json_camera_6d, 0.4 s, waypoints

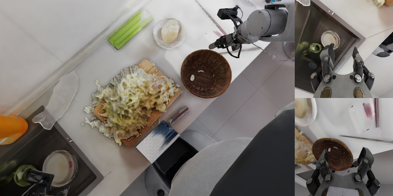R 316 -225 812, -22 2 97, 96 -17 22, 100. L -320 321 683, 9 -23 97, 98 19 -4, 54. Camera 1064, 0 -20 -98
{"right": {"position": [0.316, -0.225, 0.812], "rotation": [-0.167, -0.986, -0.021, 0.960, -0.168, 0.223], "gripper": 0.100}, "left": {"position": [-0.320, 0.321, 0.683], "rotation": [0.173, -0.956, -0.239, 0.981, 0.188, -0.043], "gripper": 0.054}}

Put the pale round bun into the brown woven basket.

{"right": {"position": [0.211, -0.275, 0.816], "rotation": [0.194, -0.981, 0.020, 0.979, 0.195, 0.060], "gripper": 0.101}, "left": {"position": [-0.320, 0.321, 0.683], "rotation": [0.173, -0.956, -0.238, 0.981, 0.188, -0.042], "gripper": 0.054}}
